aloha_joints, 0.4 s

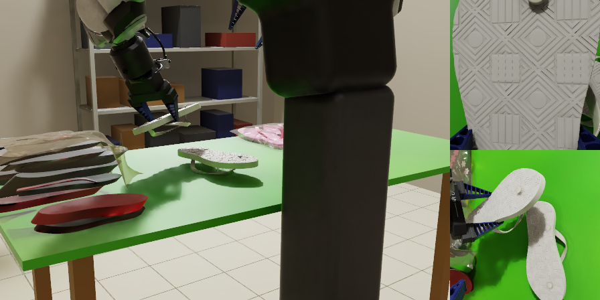R joints -40 -42 -6 -118 -73 108 -41, 393 -169 344, 34 45 -83, 0 -88 -48, 103. L joints -56 32 -41 -63 77 66 126, 465 42 125, 9 -53 -84, -90 -41 17, 72. Camera -648 695 347, 77 -59 -23, -61 -79 0
[-0.985, 0.562, -0.710, -1.106, 1.342, 1.160, 2.200, 0.70, -0.700, -0.732, -0.109, -2.066, -1.271, 1.886, -0.723, 1.00]

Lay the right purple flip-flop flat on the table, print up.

[-0.933, 0.591, -0.639, -1.182, 1.425, 1.186, 1.985, 0.50, -0.477, -0.724, -0.169, -2.217, -1.315, 1.703, -0.593, 1.00]
